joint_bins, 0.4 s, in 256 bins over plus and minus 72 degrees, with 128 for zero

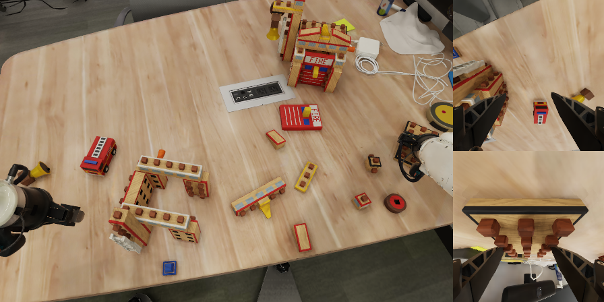R joints -16 -33 -48 -34 -31 -6 5, 474 -723 32, 49 -51 -71, 72 70 0, 77. L joints -39 -42 64 -100 60 -40 -7, 457 254 143, 24 -10 -97, 42 91 1, 81. Camera 171 -46 744, 50 -12 -86, -24 -97 0

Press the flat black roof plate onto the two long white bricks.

143 137 125 113 120 128 134 102 128 128 128 128 128 128 128 231
